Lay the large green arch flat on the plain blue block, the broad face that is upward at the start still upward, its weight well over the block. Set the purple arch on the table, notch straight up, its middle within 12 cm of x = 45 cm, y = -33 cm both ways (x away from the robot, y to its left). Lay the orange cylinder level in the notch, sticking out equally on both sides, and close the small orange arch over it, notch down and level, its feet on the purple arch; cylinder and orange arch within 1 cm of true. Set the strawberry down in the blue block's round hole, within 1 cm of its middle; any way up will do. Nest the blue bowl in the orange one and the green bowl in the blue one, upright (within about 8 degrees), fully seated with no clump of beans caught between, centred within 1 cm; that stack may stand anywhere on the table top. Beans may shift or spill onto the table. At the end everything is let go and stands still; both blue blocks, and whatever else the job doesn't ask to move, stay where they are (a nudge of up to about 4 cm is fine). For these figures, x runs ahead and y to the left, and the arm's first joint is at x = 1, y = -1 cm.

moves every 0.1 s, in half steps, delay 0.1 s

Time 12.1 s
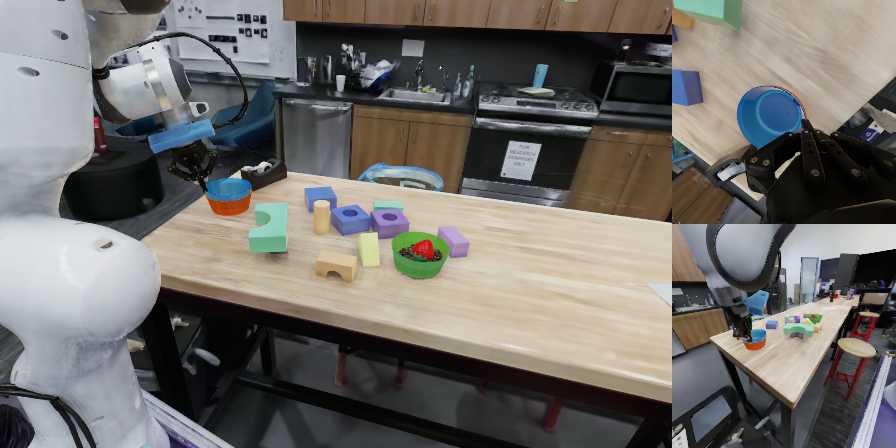C529 R418605476522597503408522468001e429487370

R498504512509502499499
R498502512510502497499
R498502512510502497499
R498502510510502497499
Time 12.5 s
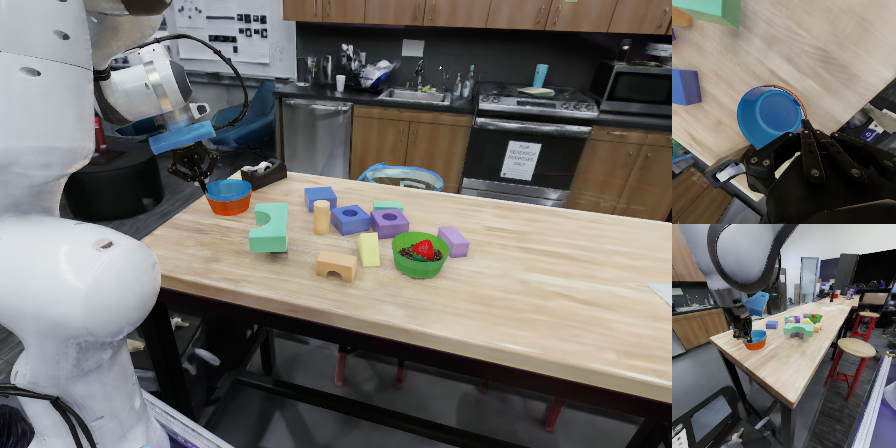C529 R418605476522597504408522468001e429488370

R497502507507502498499
hold
hold
hold
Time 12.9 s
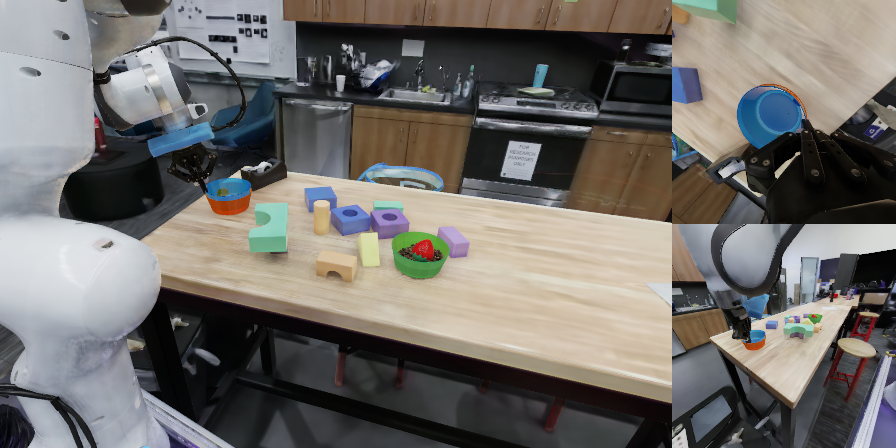C529 R418606477523597507408524470001e429488370

hold
hold
hold
R501498498500500500516
R501498498500500500516
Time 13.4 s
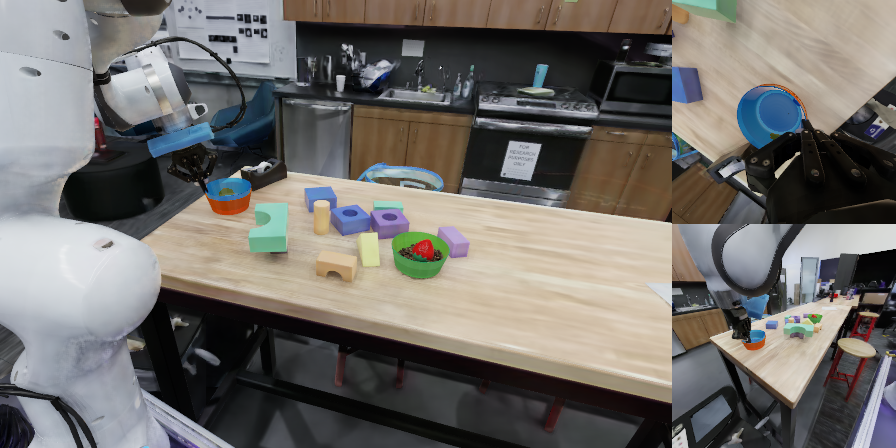C529 R418606477523597507408524470001e429488370

R501498498500500500513
hold
hold
hold
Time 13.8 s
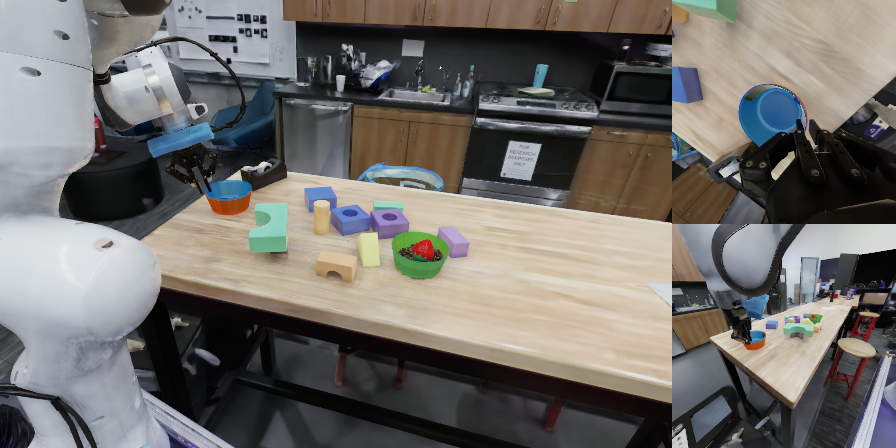C529 R418606478523597507408524470017e429488370

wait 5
R495478496498500499511
R491458496498500499511
R488436491497500501508
R487422484
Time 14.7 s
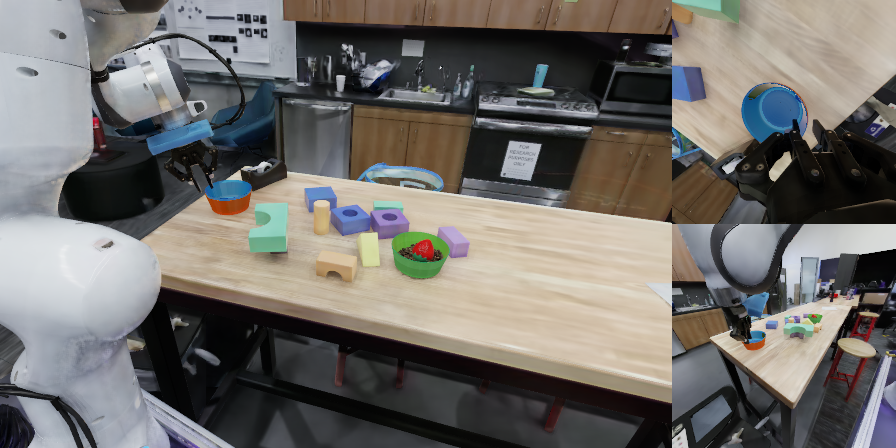C529 R418604478523597508408525470028e429487369

R502432473494502504538
R518450464493502506537
R543472450493504508534
R565488437490504509524
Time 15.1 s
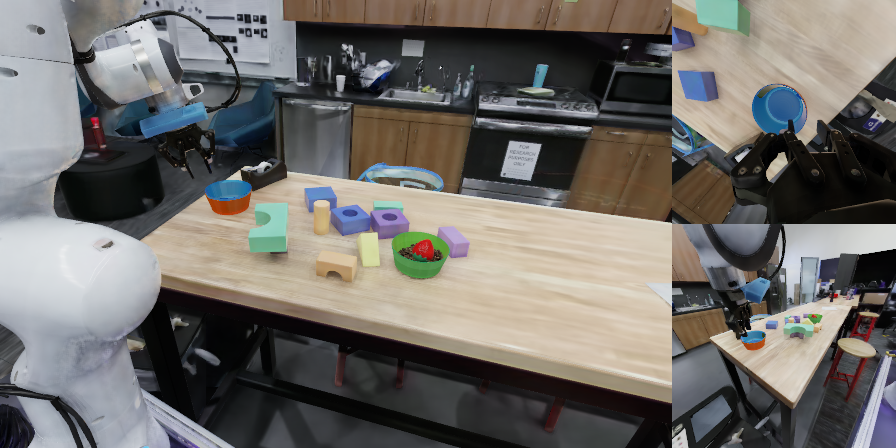C529 R418594476523597509407525473046e427483362

R576496431491506512515
R579496430493506512506
R576494431495506513500
R573494434497504514500
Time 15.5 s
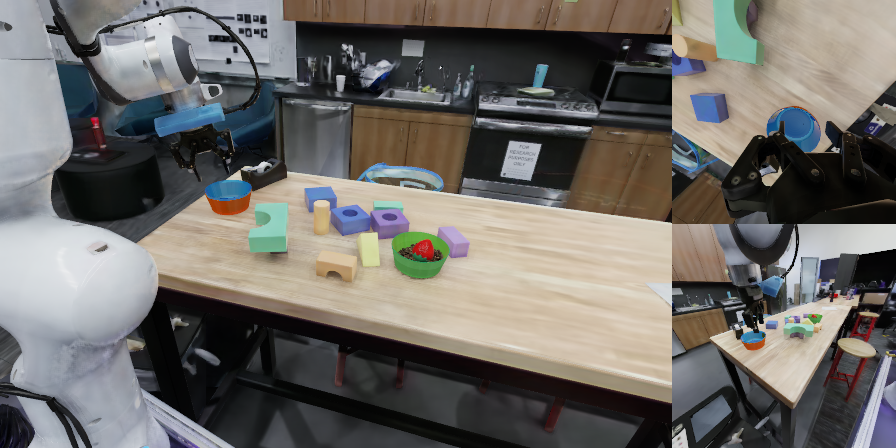C529 R429593467520598504405520477066e427481355

R571494433497504514500
R570494435497504514500
R569496437499504513500
R569496437499504513500
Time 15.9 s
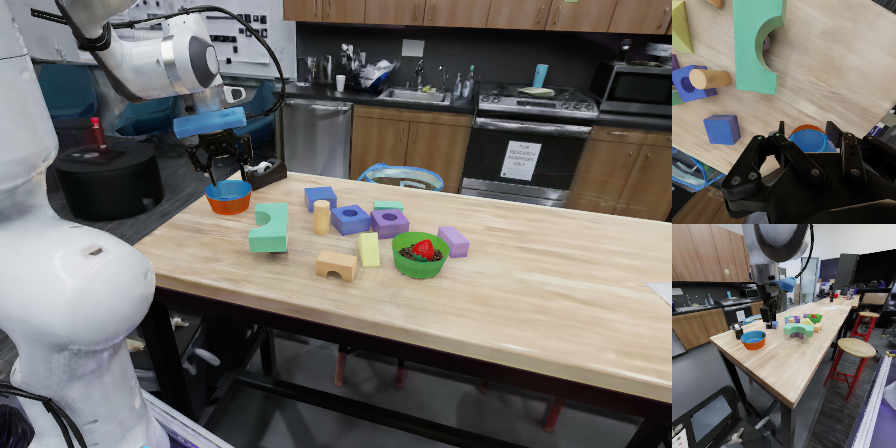C529 R441592458515599502403515482066e427478348

R569496437499504513500
R569494439499504513500
R570494441501504513500
R567494442501504513500
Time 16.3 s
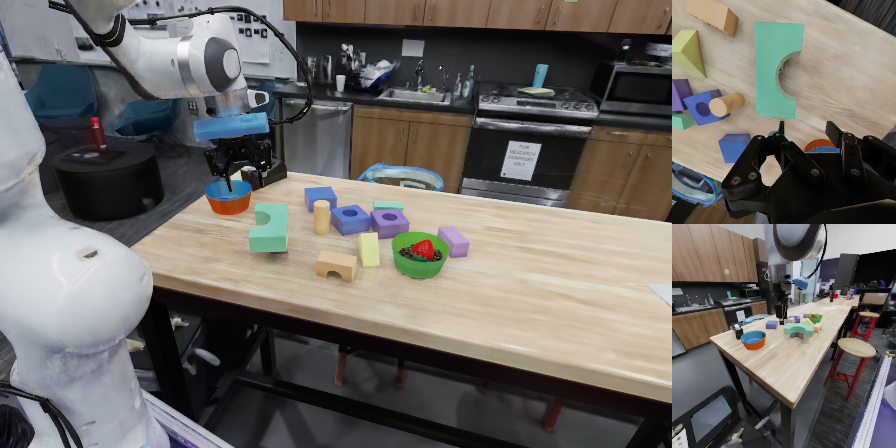C529 R453592448510599500401510487066e426477341

R563496447501504513500
R546496460500502511500
R536496467500500511500
R528498472501498509500
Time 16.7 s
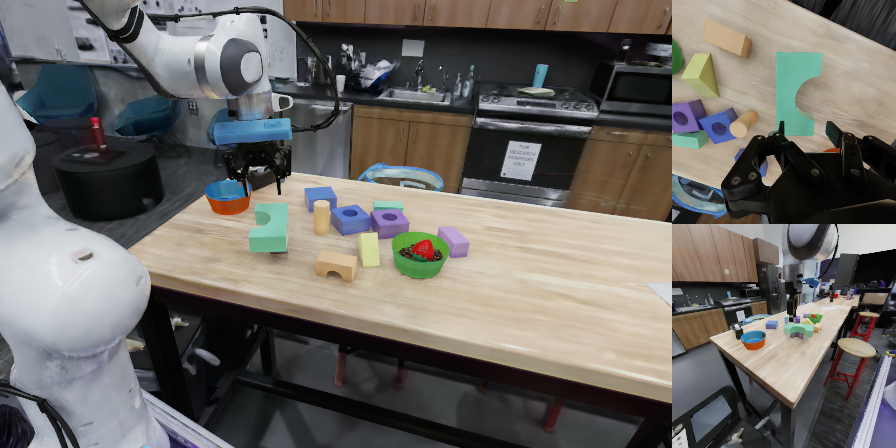C529 R462591441506600500401506491066e426476337

R525498475499498508500
R523498479499498508500
R520496482499498508500
R514496486499498508500
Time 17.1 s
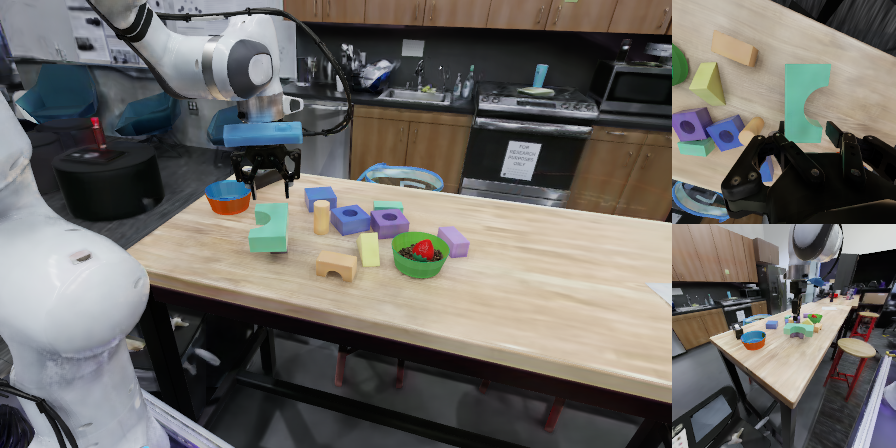C529 R467591437504600500400504493066e426476335

R512496485500498506500
R509496487498498506500
R510496485497498507500
R509496487499496508500
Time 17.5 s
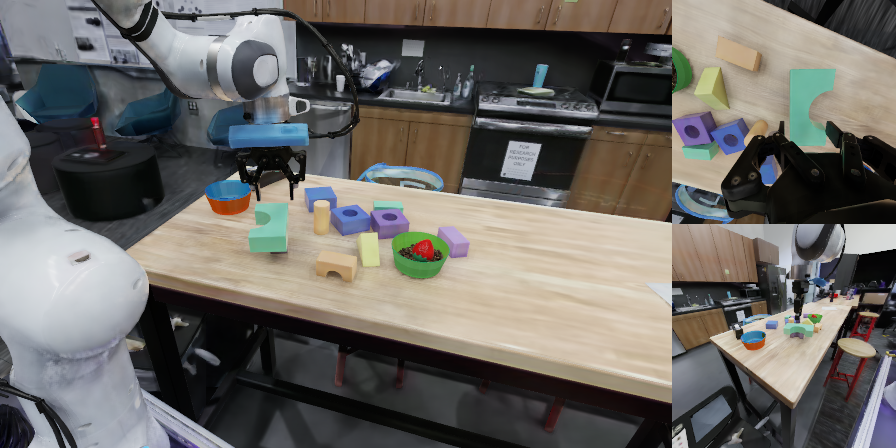C529 R470591435503600501400503494066e426476334

R506496490497496507500
R503496493498496506500
R498496495498496506500
R496496494498496506500
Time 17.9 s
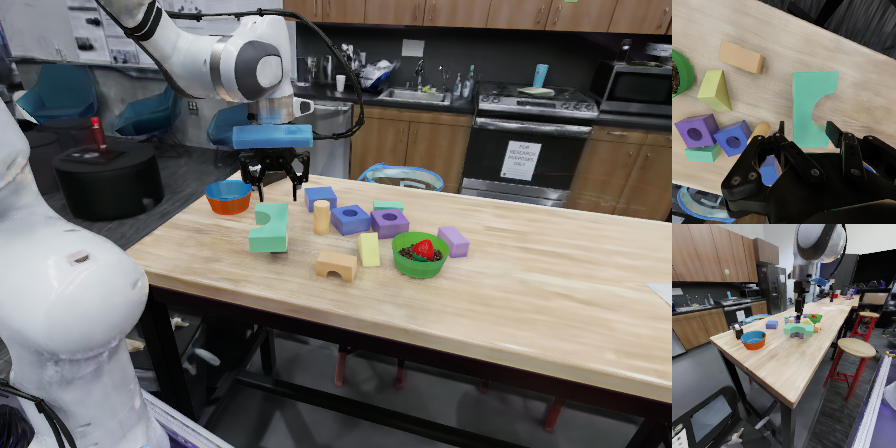C529 R471591434502600501400502494066e426476334

R495496496498496506500
R497496497498496506500
R497496497499496504500
hold
hold
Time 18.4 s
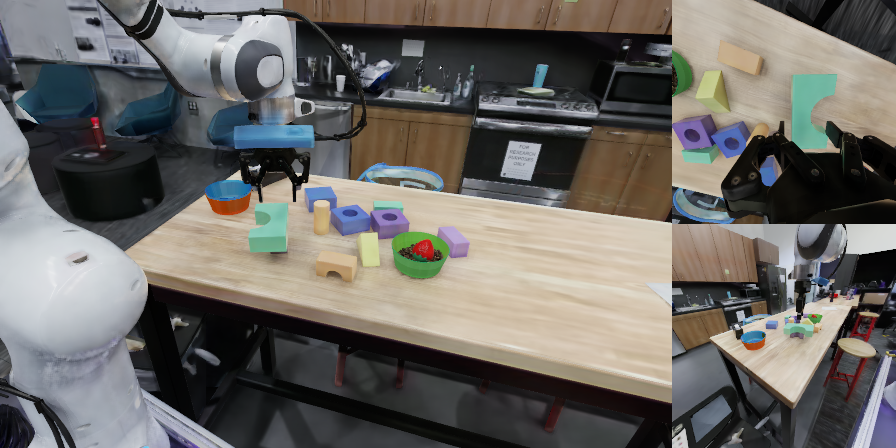C529 R471591433501600500400501493066e426476333

R499498504
R500498504
R500500504
R503500503
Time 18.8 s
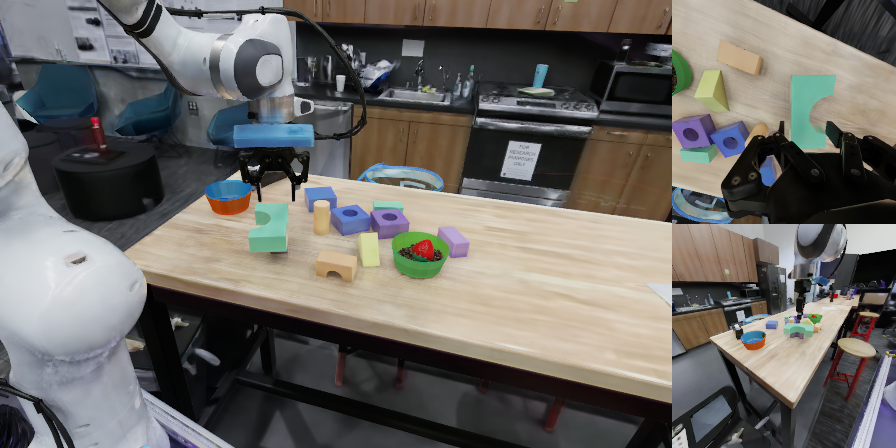C529 R470590433500600500400500492066e426476333

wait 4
R499516502
R499528502
R499556502
R499580502
R500570504
